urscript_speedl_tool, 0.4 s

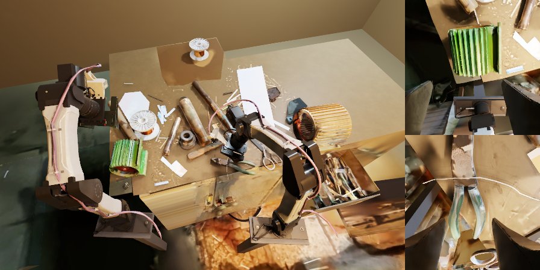R 145 831 428, -26 96 1, 24 6 97, 58. L -354 609 437, 2 89 45, 100 -1 -3, 87. Camera 1064, 0 84 54, 100 0 0

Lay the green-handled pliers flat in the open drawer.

speedl(in_tool([0.016, 0.005, 0.007, 0.03, -0.01, -0.09]), a=5) # right
rq_move(84) # right
speedl(in_tool([0.000, 0.000, 0.000, 0.00, 0.00, 0.00]), a=5) # left
rq_move(0) # left
